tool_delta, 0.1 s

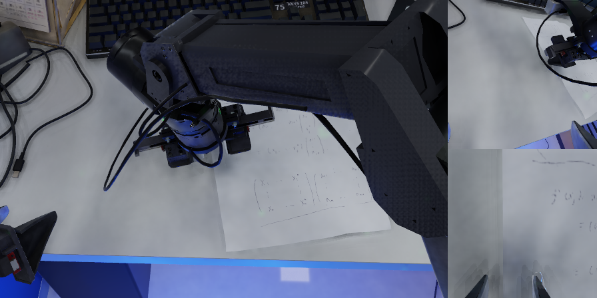R -13 611 376, 15 95 26, 97 -19 14, 33. L -218 536 244, 53 41 74, 81 -49 -32, 88. Camera 632, 0 85 53, 100 0 0

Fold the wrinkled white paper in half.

R501499508500500500489
